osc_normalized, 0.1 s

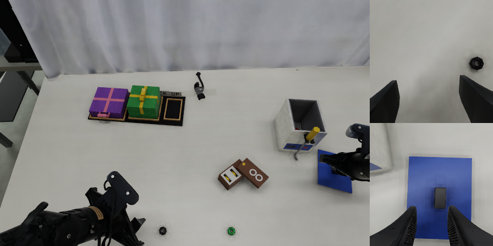R 349 -381 70, 38 -10 -92, -24 -97 0, 29. L 207 148 73, 35 -30 -88, -65 -76 0, 55. Camera 75 18 655, 56 3 -83, 5 -100 0

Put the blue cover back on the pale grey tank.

[0.000, 0.008, 0.004, -0.003, -0.001, 0.005, 0.39, 0.000, 0.000, 0.000, 0.000, 0.000, 0.000, -0.12]
